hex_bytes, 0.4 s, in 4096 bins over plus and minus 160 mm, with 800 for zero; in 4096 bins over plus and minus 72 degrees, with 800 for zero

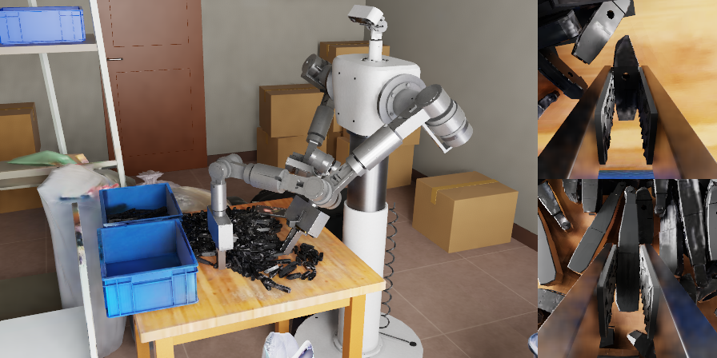R 57 874 1707, -52 82 -26, -45 1 90, 13. L -152 873 1604, 0 100 0, 30 0 -95, 13. Camera 906, 0 34 94, 100 0 0

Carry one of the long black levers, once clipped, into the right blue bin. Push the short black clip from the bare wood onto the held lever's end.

9BC8B95EF8257F97C5FFF7B691E66C8098023A3FFF
